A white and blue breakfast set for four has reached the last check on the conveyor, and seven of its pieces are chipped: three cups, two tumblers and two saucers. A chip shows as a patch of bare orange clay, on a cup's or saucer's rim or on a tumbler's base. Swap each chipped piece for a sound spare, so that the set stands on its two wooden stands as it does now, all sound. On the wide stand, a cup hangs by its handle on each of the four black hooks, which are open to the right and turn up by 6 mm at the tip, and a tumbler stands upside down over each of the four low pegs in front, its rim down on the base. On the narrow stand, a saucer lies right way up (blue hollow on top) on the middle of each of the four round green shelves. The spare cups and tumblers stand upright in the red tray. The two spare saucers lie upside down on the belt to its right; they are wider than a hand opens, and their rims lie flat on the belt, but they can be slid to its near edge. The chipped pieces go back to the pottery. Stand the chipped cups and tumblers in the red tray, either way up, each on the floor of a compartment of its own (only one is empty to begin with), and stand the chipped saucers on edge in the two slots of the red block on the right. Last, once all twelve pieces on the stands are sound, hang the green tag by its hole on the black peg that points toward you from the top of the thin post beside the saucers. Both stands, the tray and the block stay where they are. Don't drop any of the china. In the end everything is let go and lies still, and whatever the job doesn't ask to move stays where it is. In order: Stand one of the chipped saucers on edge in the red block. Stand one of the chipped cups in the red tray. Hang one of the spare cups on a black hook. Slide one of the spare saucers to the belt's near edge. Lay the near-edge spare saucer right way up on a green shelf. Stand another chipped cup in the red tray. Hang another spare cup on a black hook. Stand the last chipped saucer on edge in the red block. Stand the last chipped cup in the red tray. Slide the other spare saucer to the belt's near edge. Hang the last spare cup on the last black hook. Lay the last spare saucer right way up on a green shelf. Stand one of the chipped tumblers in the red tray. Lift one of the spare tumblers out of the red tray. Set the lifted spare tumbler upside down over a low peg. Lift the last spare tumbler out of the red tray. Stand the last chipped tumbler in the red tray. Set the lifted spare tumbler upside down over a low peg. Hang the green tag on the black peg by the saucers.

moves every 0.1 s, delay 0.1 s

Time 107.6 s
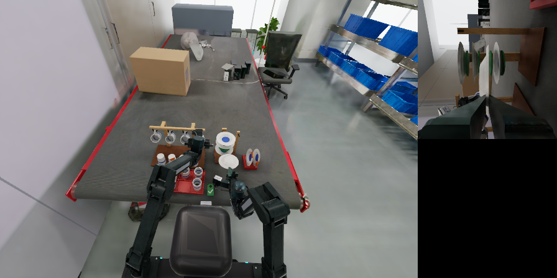C547 R536698379491510599502600490003 L492696431506538592400500506056

R500500500497502523498
R500500500495504545498
R500500500494505559498 L500500500500500500515
R500499500494505562498 L500500500500500500515
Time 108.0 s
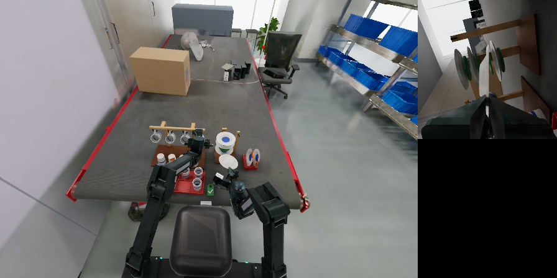C547 R536699379491510599461591487003 L492696431506538592400501506058

R500499500494505563498 L500500500500500500511
R501499501494505564498 L500498501
R501498501494506564498 L500495493
R502498501493506564498 L500492484
